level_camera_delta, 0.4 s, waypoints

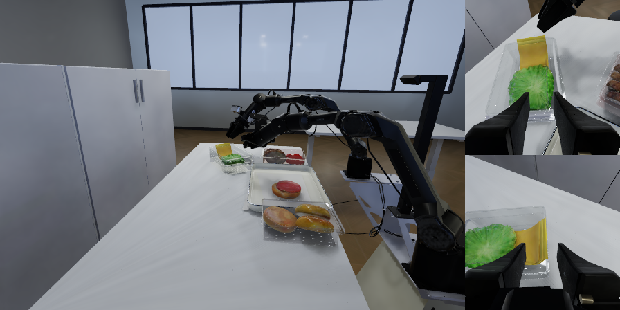R -7 275 1121, -65 67 -36, -41 9 91, 39. L 70 274 948, -46 56 69, 88 17 45, 29. Camera 398, 0 32 95, 100 -1 0

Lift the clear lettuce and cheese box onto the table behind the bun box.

R495505509499499501499 L504504516500503500499
